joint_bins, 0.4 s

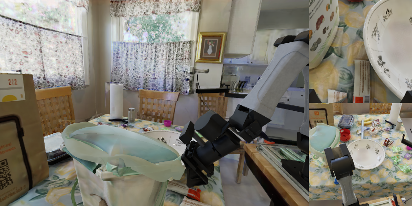R joints 10 103 38 13 19 14, 353 17 64, 62 -21 -75, -22 -97 9, 47. Camera 423 456 405, 14 -97 -22, -99 -16 5

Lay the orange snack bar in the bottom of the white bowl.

125 146 127 144 129 126 172
